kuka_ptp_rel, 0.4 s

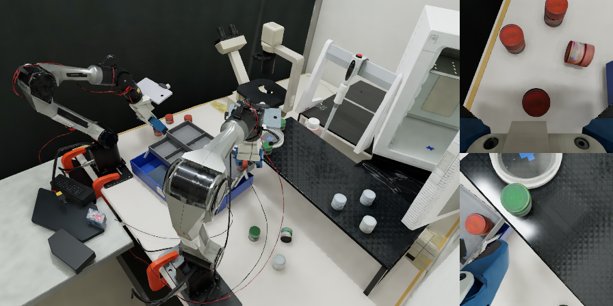R joints 25 72 -61 -1 52 123, 293 -128 152, 37 28 -89, 68 -73 6, 40. L joints 8 55 -26 7 39 131, 221 322 27, 48 5 -88, 17 -98 4, 30. Camera -255 -626 849, 50 54 -67, 77 -63 7

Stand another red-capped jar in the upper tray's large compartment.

R: PTP_REL {A1 -10.21, A2 -4.07, A3 5.37, A4 2.80, A5 1.11, A6 -9.54}
R: GRIP(46.9)
L: PTP_REL {A1 -8.96, A2 0.13, A3 -10.81, A4 0.52, A5 11.25, A6 -2.58}
L: GRIP(0.0)
